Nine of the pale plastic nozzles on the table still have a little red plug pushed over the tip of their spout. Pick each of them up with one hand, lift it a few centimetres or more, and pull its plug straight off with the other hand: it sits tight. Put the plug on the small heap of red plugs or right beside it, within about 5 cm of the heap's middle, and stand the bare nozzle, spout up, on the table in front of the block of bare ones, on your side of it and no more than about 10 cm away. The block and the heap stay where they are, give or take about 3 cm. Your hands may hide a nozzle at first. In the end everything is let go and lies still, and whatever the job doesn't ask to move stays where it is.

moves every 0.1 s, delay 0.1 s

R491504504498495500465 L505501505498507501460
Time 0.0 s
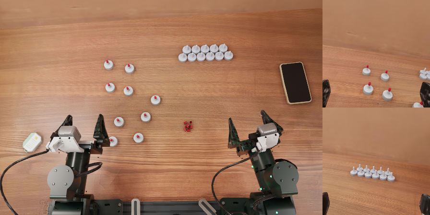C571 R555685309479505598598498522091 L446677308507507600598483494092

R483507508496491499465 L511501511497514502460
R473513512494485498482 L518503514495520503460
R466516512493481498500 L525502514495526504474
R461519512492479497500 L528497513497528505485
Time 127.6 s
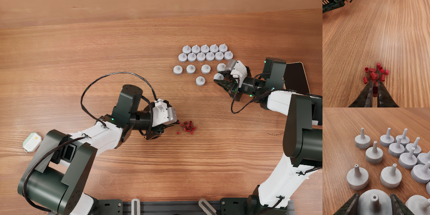C571 R543723354425545548553499585032 L510712309586551510511500401007

R495522515494504499490 L507534502498490506494
R499510517498503499490 L505532505497491505494
R502504515500503499490 L505525508499492504494
R503504511500503499514 L503514509501494503514
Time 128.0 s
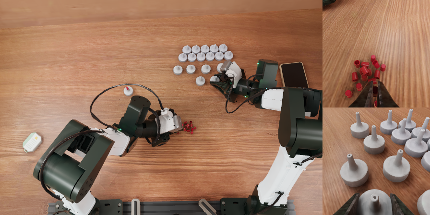C571 R542726356425547547554502584032 L512721308584554511515498401007

R502504509500502499512 L501507507501495503511
R502505508500502499508 L500500508502495502507
R502505508 L500498508502496501500
R502505508 L500498508502496501500
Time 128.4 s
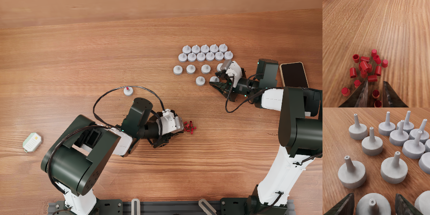C571 R542725356425546548554501584042 L512723308583555512516497401017

R502506508 L501498508502496501500
R502506508 L501498508503497501500
R502506508 L501498507503497501500
R503488512504502498500 L503481511507497498500
R504471516508502498500 L506464515512497495500
R504455516513502498500 L496455515511496495500
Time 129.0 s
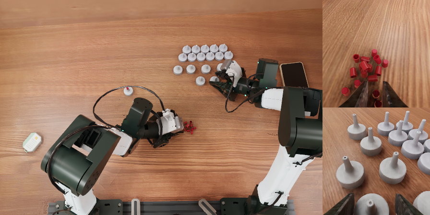C571 R542725357426546548555501584042 L513722308583554513516498401017

R505441517516502498500 L484451514509496496500
R508438511513499498500 L472464515505496498500
R510444504507496499500 L466473520506497498500
R511449500505492500500 L466482523506499498539
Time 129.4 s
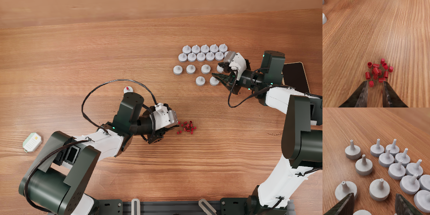C571 R542711358425544550554496584042 L505713311583553517521499402017

R510450500507488500500 L468482526507500497539
R503450496509484501500 L471479531510501496519
R494450492511482501500 L471480532510501496500
R482456489512480501500 L470484530508501497500
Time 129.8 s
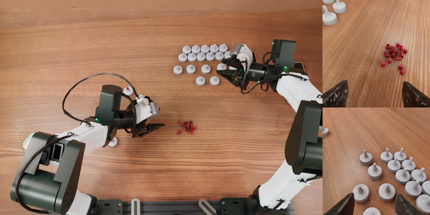C571 R543701355419545537543504590042 L493711317584552519524497403056

R475462487512480501500 L468487529508501498500
R469468486511480501500 L468486530509502498500
R464474484509479502500 L467487531509502499500
R464479485508480502484 L467487531510502499500
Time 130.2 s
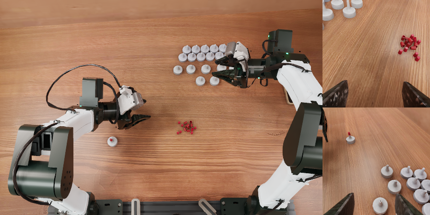C571 R533692349412544518522502598039 L481711325584550519526492404056

R465485486506480502484 L466488532511501499500
R466496487504480502491 L465488532510501499500
R466504488504481502500 L465489531509501500500
R471512493505483502500 L465490531510501500500
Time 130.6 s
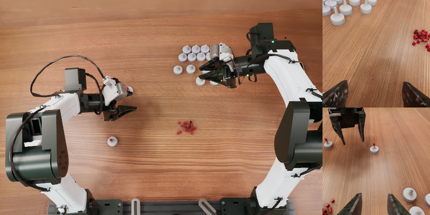C571 R523690344410544501503504600027 L471710331585549519527491404056

R478515497504485502500 L468491529511501501500
R486513500504489502500 L475492524510501501500
R490511503505493502500 L481496522509501501500
R492508502504496503500 L485499520508501501500
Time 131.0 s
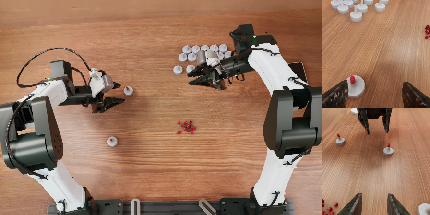C571 R517696342411544490490504599027 L462710338585547522527495404056

R492506502503498502500 L486501519506501501500
R493507502502499502500 L488500516505500501500
R495506500 L491497514505500501500
R497506497497499502500 L495498512505500501500
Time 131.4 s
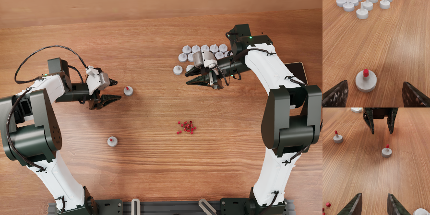C571 R515697343411544491489499599027 L460712340586547521526496404056

R498506497496500502500 L497499511504500501500
R498505497497500502500 L499501510503499501500
R498505497497500501500 L500502511504499501500
R498505497497500501500 L502502508
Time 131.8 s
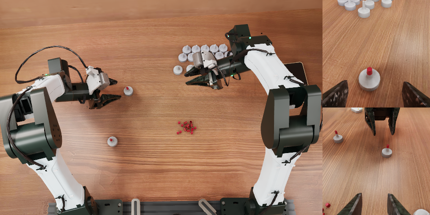C571 R515697343410544491489499599027 L460713342585547523527499404056

R498505498497500501500 L501502504
R498505498497500501500 L501502502
R498504497497500501500 L501501501
R498505497497500501500 L502501501
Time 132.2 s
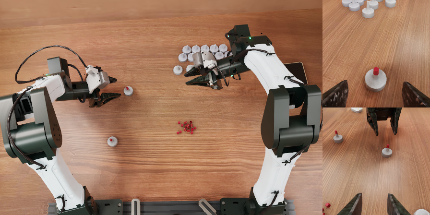C571 R515697343410544491489499599027 L460713343585547524527500404056

R498505498497500501500 L502500502
R498504497497500501500 L501500501
R498504498497500501500 L501500502
R498504498497500501500 L501500502
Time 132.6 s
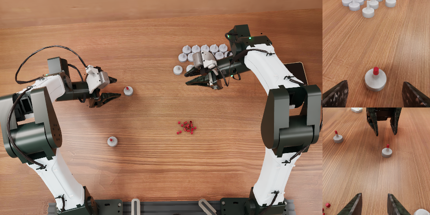C571 R515697343410544491489499599027 L460714343585547524528499404056

R498504497497500501500 L502500502
R498504498497500501500 L501500502
R498504498497500501500 L501500502
R498504497497500501500 L501500502
R498504498497500501500 L501500501
R498504498497500501500 L506507503
R498504498497499501500 L510515504
R498504497497499502500 L515523502
R498504499 L517527500496500499500
R498503499 L516526500495499500500
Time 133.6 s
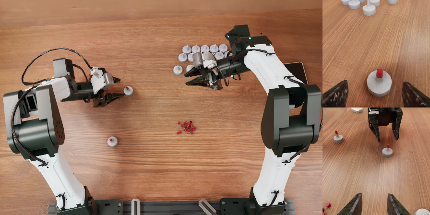C571 R515697343410544490489500599027 L463720344585546525526503404056

R498503499 L514523501495499500500
R498503499 L511519501495498500500
R498503499 L508517502496498501500
R498503499 L505512500496498501464
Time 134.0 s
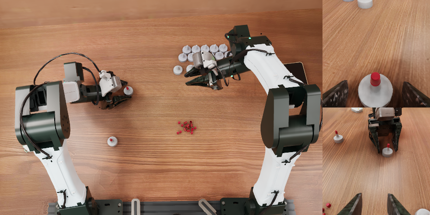C571 R515697343410543490489500599027 L468726345586545524526501404056

R498503499 L502507500497498501464
R498503499 L501507499497498502483
R498502499 L500507499497499502490
L500507499497499503490
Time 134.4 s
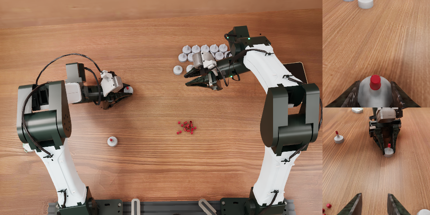C571 R515698343410542489489501599027 L468726345586544524527501404031

L500507499497499503490
L503494499498499503490
L506481498498499503490
L514465498498501503490
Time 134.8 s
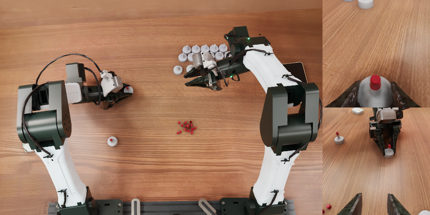C571 R515698343410542489489501599027 L470725343587545522526496404031

L518450500501502503490
L524448504505503503490
L528454505506504503490
L533467503504504503490
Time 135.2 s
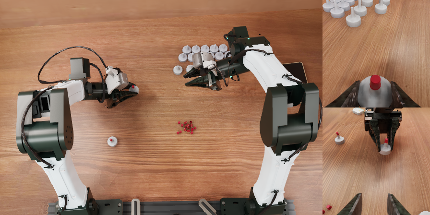C571 R514698342410542489489501599027 L479713341588545516520496402031

L536475502503503503490
L537477503504502503490
L537477501503502503490
L536480498501501503490
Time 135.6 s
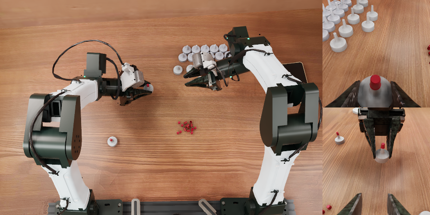C571 R514698342410542489489501599027 L490709339588545511514498401031

L533483499501501502490
L524485502
L519488504502499502490
L517490506503498502490
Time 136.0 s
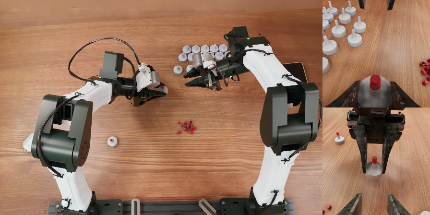C571 R514698342410542489489501599027 L500708337589546507510495401031

L517491506504499502490
L514492506503499502490
L509493507503498502490
L507495509504497502490
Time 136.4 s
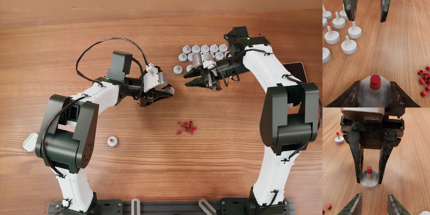C571 R514698342410542489489501599027 L505708336589546506508496400031

L507497510503497502490
L507501508502497502490
L507503508502498502490
L506505508501498502490
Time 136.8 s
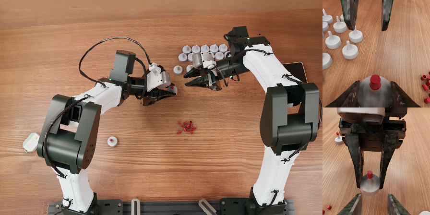C571 R514698343410542489489501599027 L507708337589546506508497400031

L504504507501497503490
L502500508502497502490
L501497508503497502490
L501498508503498502490
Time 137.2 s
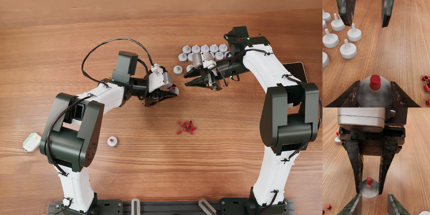C571 R514698343410542489489501599027 L508709337589546506509497400031

L501498507502498502490
L501498507503498502490
L501498507502498502490
L501498507502498502490
L501498507503498502490
L501498507503498502490
L501498507502498502490
L501498507502498502490
L501498507503498502490
R492504497 L501498503502499501490
R486508494500499499500 L502498500501500500490
R487509491 L502498499
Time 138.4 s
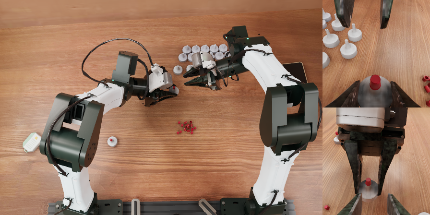C571 R512699343410542490487498599027 L508709337589546506509497400031

R489510488496499499500 L502498500
R492509491497500499500 L502497500
R492509492497500499500 L502497501
R493508491496500499500 L502497501
